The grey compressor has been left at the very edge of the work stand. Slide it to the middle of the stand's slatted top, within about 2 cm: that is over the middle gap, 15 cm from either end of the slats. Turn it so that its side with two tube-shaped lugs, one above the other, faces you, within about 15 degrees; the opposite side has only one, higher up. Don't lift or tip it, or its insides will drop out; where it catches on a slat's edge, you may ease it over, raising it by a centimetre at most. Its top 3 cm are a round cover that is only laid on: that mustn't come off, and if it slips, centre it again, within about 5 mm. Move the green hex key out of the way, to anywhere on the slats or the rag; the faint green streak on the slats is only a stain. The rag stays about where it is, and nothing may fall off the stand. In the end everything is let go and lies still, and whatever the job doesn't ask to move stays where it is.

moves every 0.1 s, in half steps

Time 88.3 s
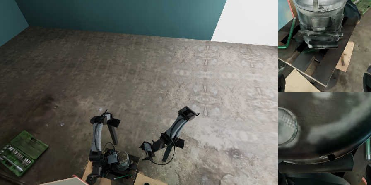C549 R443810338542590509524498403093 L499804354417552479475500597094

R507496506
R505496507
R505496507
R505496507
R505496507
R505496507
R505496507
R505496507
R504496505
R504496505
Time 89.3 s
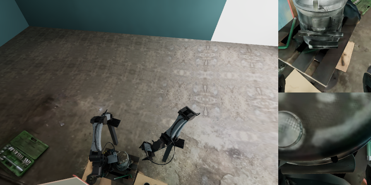C549 R443810339542590510524499403093 L499804354417552479475500597094

R503498503
hold
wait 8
R487480501500508491500 L477516493
R477462503502516484500 L455534487
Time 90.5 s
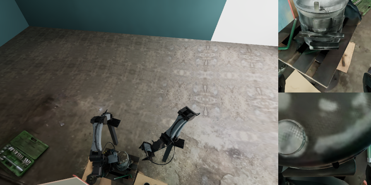C549 R444809339543590510525499403093 L499804354417552478475500597094

R460444509500526476500 L434546483
R445430513501532471500 L423544479
R449432514497530473500 L428512475494498511500
R452430519498530470500 L422498471492496517500
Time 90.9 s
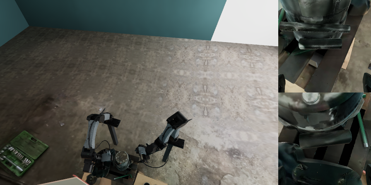C549 R437804341554584505511498401093 L490817353420558482477499597094

R455438526497528469500 L427502473495498513500
R465448524499524472500 L442510482498498510500
R464452522498522475500 L457510486501498506500
R469456518497520477500 L468508492
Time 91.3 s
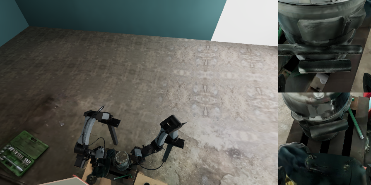C549 R429797344566575496496498400093 L480818349418553479476501597094

R470462522497518479500 L472510495
R476464519497514484500 L477512497
R479468516496512486500 L483514501
R484470514497510488500 L487512501
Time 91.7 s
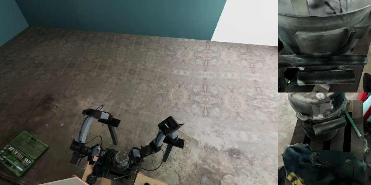C549 R426795346571570492490499401093 L478818348417552479476501597094

R484474514498510490500 L490512502
R484474514498510490500 L492514501
R482476514498510490500 L490514502
R482474514498510490500 L490514502
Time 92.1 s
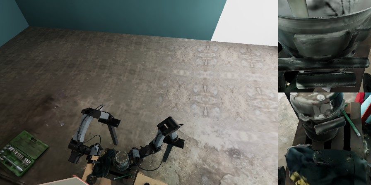C549 R424793348574567489486499401093 L477819348417551479476501597094

R486476513497508493500 L491512504
R491478510498506496500 L495512504
R495480509 L497512503
R496482506 L497514503
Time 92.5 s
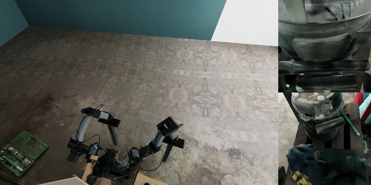C549 R423792348575565488484500401093 L476819348417551479476501597094

R496484506 L497514503
R496484506 L498514505
R496484506 L498512505
R496484506 L497512503
R496484506 L498512505
R496484506 L498512505
R495486504 L498512505
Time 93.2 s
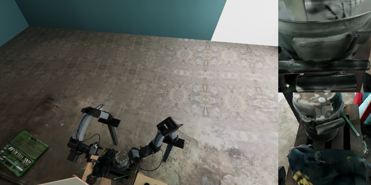C549 R423791349575565487484499401093 L476819348417551479476501597094

R495490502 L498512505
R496498502 L498512505
L497512503
L498506501
